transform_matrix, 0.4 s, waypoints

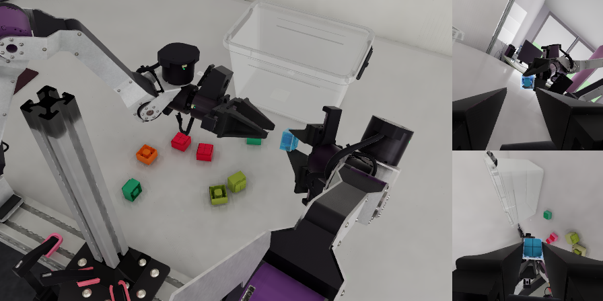R 288 -184 170, 54 74 -40, -50 -10 -86, 31. L 296 -128 165, 3 -100 -8, -87 -7 49, 52. Camera -206 -311 735, 57 30 -76, 46 -89 0
right matrix: 0.677 -0.502 0.538 0.288 -0.662 -0.097 0.743 -0.184 -0.321 -0.859 -0.398 0.170; gripper: 0.031
left matrix: 0.497 -0.867 0.033 0.296 -0.052 -0.068 -0.996 -0.128 0.866 0.493 -0.079 0.165; gripper: 0.052

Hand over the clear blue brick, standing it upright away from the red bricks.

right matrix: 0.770 -0.341 0.540 0.288 -0.631 -0.532 0.564 -0.251 0.095 -0.775 -0.625 0.140; gripper: 0.000
left matrix: 0.396 -0.872 0.288 0.246 -0.282 -0.414 -0.865 -0.075 0.874 0.262 -0.410 0.115
